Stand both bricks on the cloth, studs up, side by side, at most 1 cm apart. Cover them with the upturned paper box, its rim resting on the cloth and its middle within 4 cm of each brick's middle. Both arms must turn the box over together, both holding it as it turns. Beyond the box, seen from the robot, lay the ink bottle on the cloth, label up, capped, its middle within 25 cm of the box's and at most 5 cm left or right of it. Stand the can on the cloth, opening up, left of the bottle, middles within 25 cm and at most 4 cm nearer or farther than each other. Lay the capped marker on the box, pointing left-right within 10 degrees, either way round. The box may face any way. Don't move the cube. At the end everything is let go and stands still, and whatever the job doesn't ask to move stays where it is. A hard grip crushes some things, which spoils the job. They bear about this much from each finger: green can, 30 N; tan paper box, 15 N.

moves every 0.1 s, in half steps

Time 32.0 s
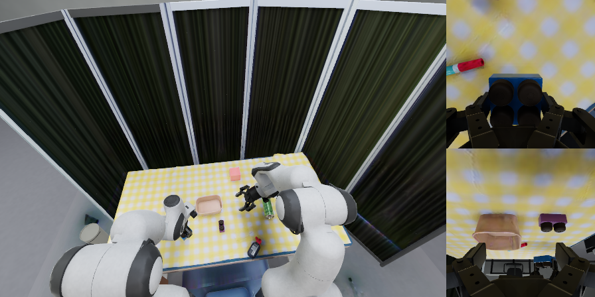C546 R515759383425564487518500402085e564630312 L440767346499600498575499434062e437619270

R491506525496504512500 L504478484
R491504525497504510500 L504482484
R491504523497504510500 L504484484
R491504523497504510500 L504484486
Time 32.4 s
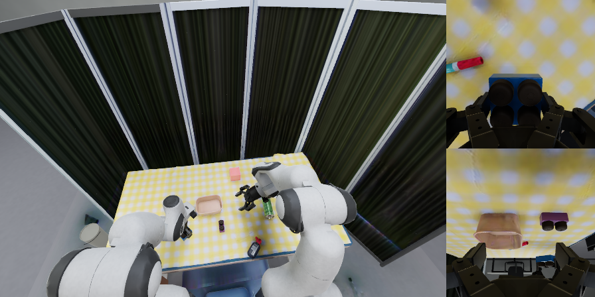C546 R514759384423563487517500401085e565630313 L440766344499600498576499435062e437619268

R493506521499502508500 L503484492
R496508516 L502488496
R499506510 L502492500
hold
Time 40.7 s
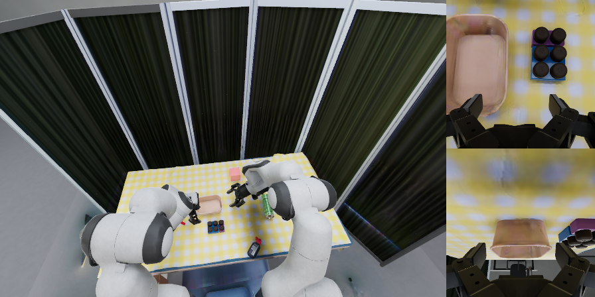C546 R501770395422561487516500401085e562641327 L458767371543590506516499401085e438624292

R496496503 L448506562511502447500
R496498501 L450508562511502449500
L467506550509502461500
L476504547511500465500
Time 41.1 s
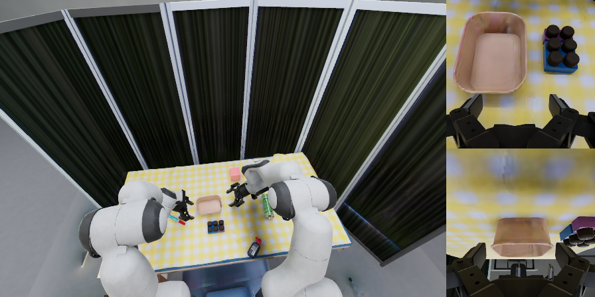C546 R500769395422561487516500401085e562641327 L449769377560579507516497401085e431628300

L486498545512500467500
L491492541512500467500
L489490539512500469500
L492488533513500476500
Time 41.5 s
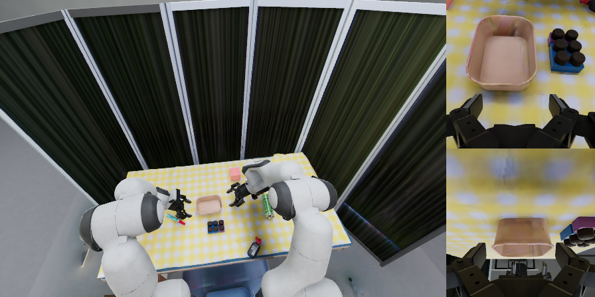C546 R501769396422561488516500401085e563641327 L445771380569572508516496401085e426632306

L494488529513500479500
L498486528513500479500
L500484528513500479500
L498484528515500480500
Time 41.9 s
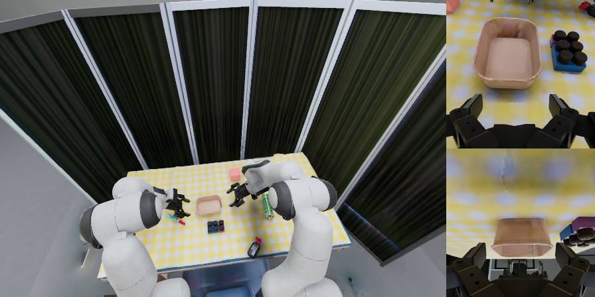C546 R501770395422561487516500401085e563641327 L443771382573568508516495401085e424634309

L494486529515500480500
L497486526514500482500
L501484524512498483500
L505484521514498488500
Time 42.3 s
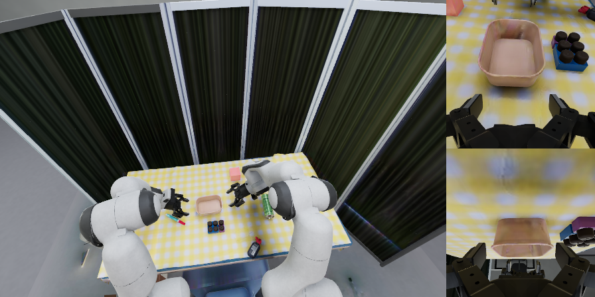C546 R501770395422561487516500401085e563641327 L441772383576565509516495401085e422636311

L510482519513500490500
L512480518513500490500
L512478518513500490500
L508482513511500491500
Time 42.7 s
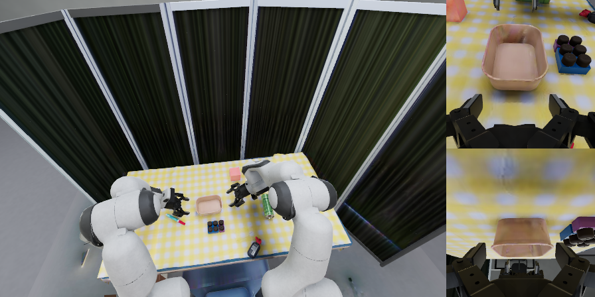C546 R501770395422561487516500401085e563641327 L442771385577563510516497401085e421636311

L503488508507500495500
L501494504
L502496500
L504498501
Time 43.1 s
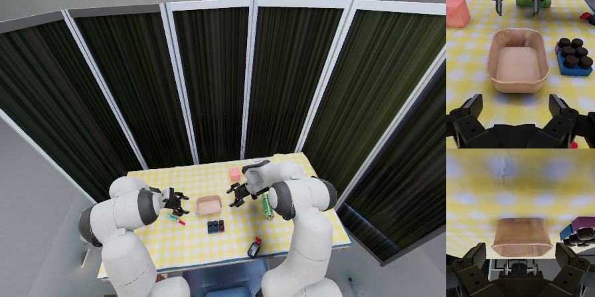C546 R501770395422561487516500401085e563641327 L442769386579560512516500401085e421636311

L504500499
hold
hold
hold
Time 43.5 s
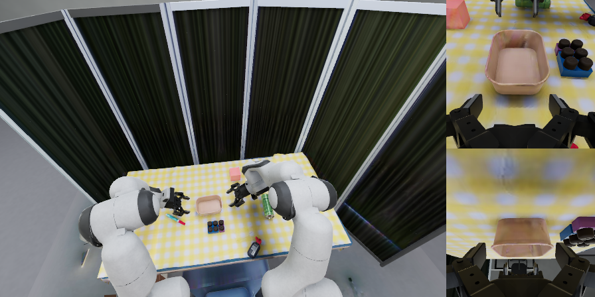C546 R501770395422561487516500401085e563641328 L443769386579560512515500401085e421637311

hold
R488518496 L512518500
R476534495 L524536501
R476534495 L524536501
R469542492500502500500 L526546501
R468542496 L524546503
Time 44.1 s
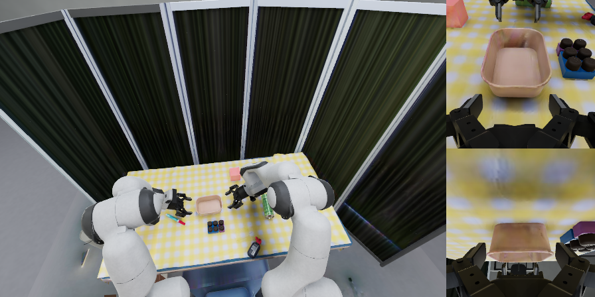C546 R498774394422561487516499401085e562643329 L446773386580559512516499401085e421638313

R470540498 L522544505
R476534501 L517536506
R483522504 L511526507
R489512505 L505516509
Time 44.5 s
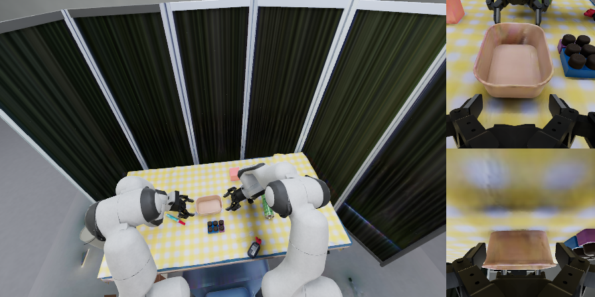C546 R495778393422561487516499401085e561645332 L449777385580559512516499401085e420640316

R493506505 L501510508
R493504505 L501508508
R491504505 L503508506
R492504503 L505508505
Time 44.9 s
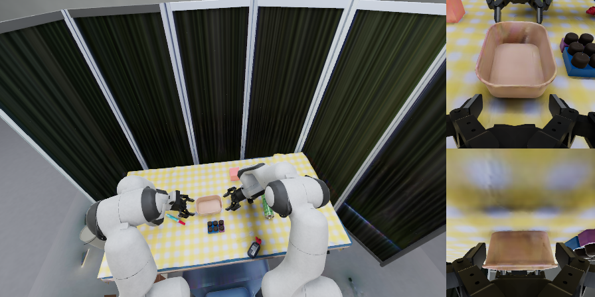C546 R495778393422561488515499401085e561646332 L449778386579560512516499401085e421641316

R488504502 L506506501
R486504500 L508504501
R482504500 L508502501
R482504500 L508500501
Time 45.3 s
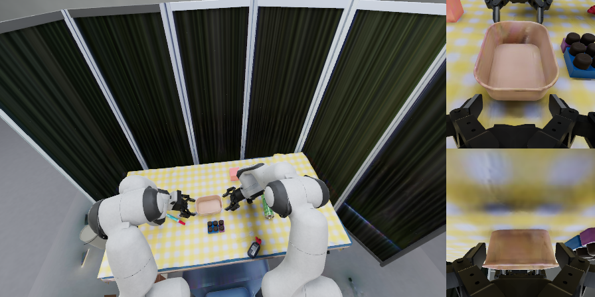C546 R494778393422561488515500401085e560646332 L451778387579560512516499401085e422641317

R482506500 L508500501
R486506500 L508500501
R490506501500502500495 L504500499500502500495
R494506501500502500495 L502500498500502500495
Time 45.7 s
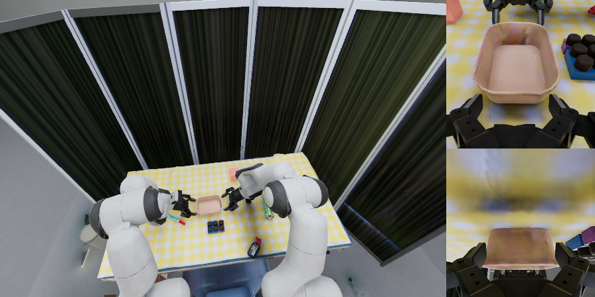C546 R492778393422561488515500401082e560646332 L452778387579561512515499401082e422641317

R496504501
R496504501
R496504501
R496504501
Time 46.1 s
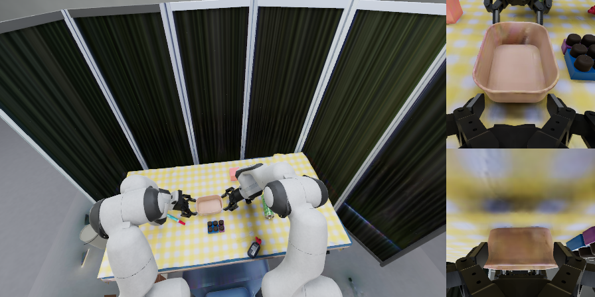C546 R492778393422561488515500401080e560646332 L452779387579561512515500401080e422641317

R496504501
hold
hold
hold
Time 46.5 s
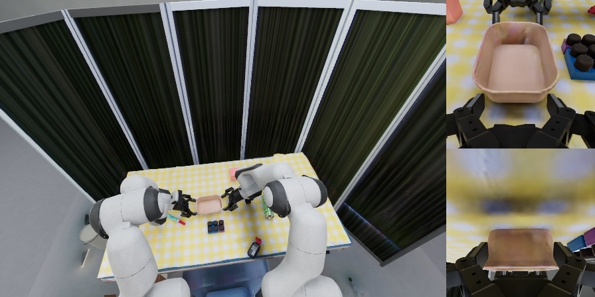C546 R491779393422561488515500401080e560646332 L452779387579561512515500401080e422641317

R498498500 L502500498
R494498499 L506500499
R492498499 L508500499
R488498498 L510500499
R490498499 L510500499
R490498499 L512500500
R490498499 L512500500
R490498499 L512500498
R490498499 L512500498
R492498497 L512500498
R492498497 L510500497
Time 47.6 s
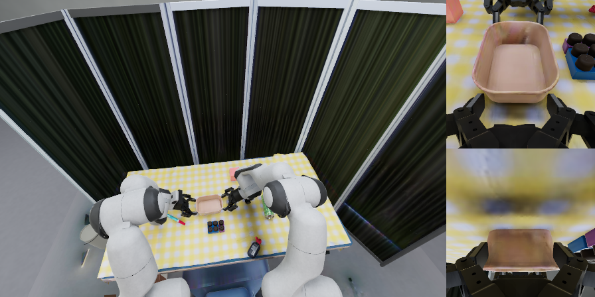C546 R491779393422561489515500401080e559646332 L452779388578561512515500401080e422641317

R492498497 L510500497
R492496497 L511498495
R492496497 L511498495
R492496497 L511498495
R492496497 L511498495
R492496497 L511498495
R492478497 L511480495
R492460497 L511462495
R492432497 L511434495
R492406497 L511408495
R493396493486500500500 L511398489486500496500
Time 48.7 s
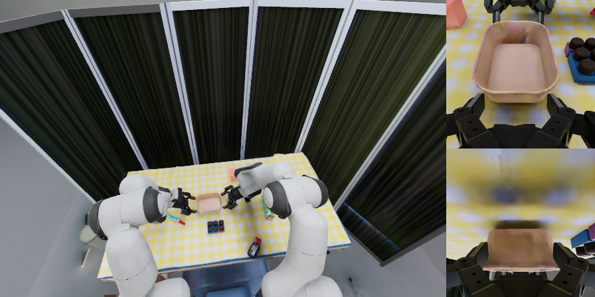C546 R490774396422561490514502401080e559644330 L452774390578561513515501401080e423639315

R494396483474498499500 L512396481475500493500
R499414474458498497500 L516414474461502489500
R499434474450498496500 L518432472453502486500
R501452476444498497500 L519448476448500483500
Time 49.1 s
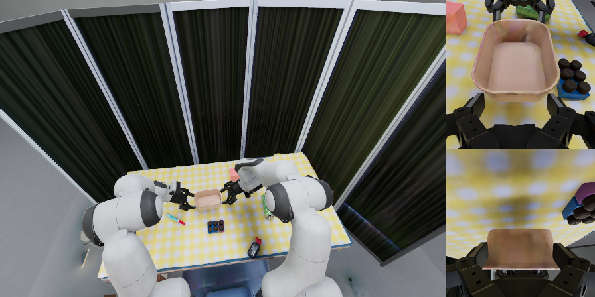C546 R490762395422559481513486402080e559640326 L452763389580560504516485402080e424635311

R501464480440498498500 L519458480444500481500
R501474480439500500500 L518466482445498477500
R500482482437502502500 L518472484445498477500
R501490480437502504500 L518476484445496475500
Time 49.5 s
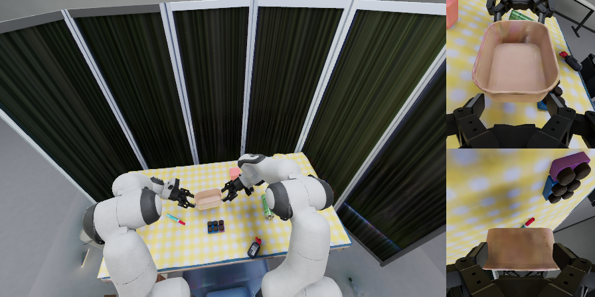C546 R491756393420550468511460409080e561642328 L453759386585552492515460410080e422638313

R501492478437502504500 L518476484445496473500
R501492474439504504500 L518472484445494473500
R504490470439506504500 L518468486447492473500
R504488468441508504500 L518466484447490473500
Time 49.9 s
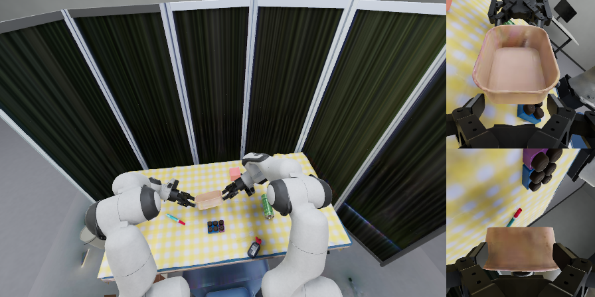C546 R491755391416537460510437423080e563647333 L454757383591537484512437424080e418643318

R502484466441510506500 L518464484449488473500
R502482468442514509500 L518462486449484473500
R504480466442516509500 L519460490449480473500
R505482464443518507500 L519460490451476473500
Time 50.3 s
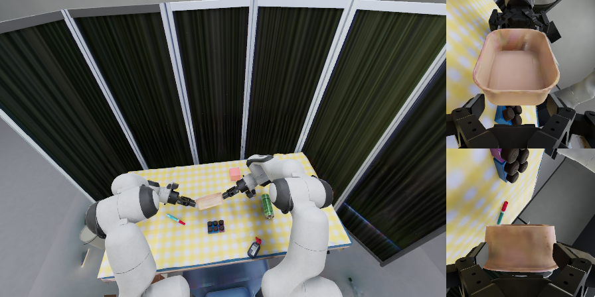C546 R492752389411522460507420440080e566650335 L456755380596523482509419442080e415646320

R508484457443518507500 L522460489451474473500
R508486451443520505500 L520462484451472475500
R509486445443520505500 L520464482450470477500
R508486440443522503500 L521466480450468479500
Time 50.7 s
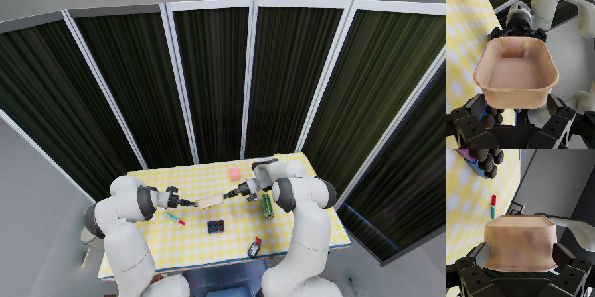C546 R493751388406509468504408461080e569651336 L458752378599510490505408462080e413647320

R508484439445522501500 L519468478450468481500
R508482435446522499500 L519468476452468484500
R509480433446522497500 L519468476451468486500
R509478431446522495500 L519468476451466490500
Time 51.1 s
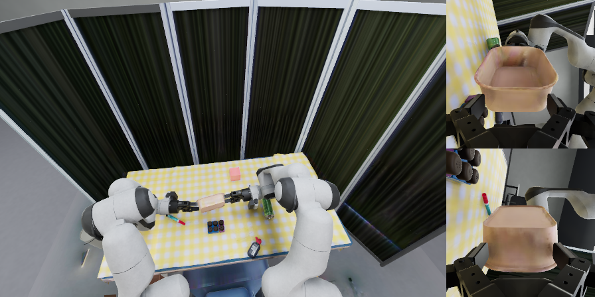C546 R494751385402500482503401485080e571650334 L460752375600501503501401485080e412646319

R507478428446522493500 L517468474451466492500
R508480426447520491500 L518474472450468496500
R508484426447520489500 L518478470448470497500
R508486426447520487500 L518484468447470501500
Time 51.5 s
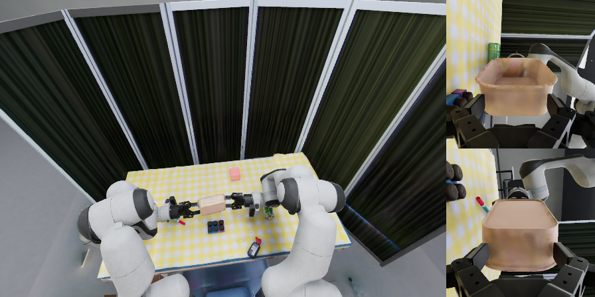C546 R495751381400499496501400509080e572645330 L462751372599499517497400509080e413643316

R507488428447520487500 L519488466447472501500
R507490430447518485500 L521490464449474503500
R507492432447518485500 L521492462449474503500
R508494437448518483500 L521492462449476505500
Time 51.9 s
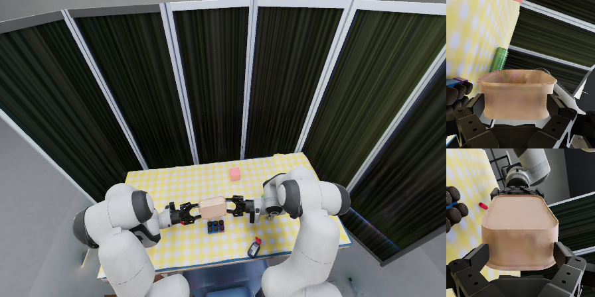C546 R497753376400505508498406533080e570639325 L463753369596505529495406533080e416638311

R508496439448518481500 L521494462447478507500
R508498440448516481500 L519496462447478507500
R507498442448514481500 L517496462449480507500
R507498444446514481500 L515498462448480509500
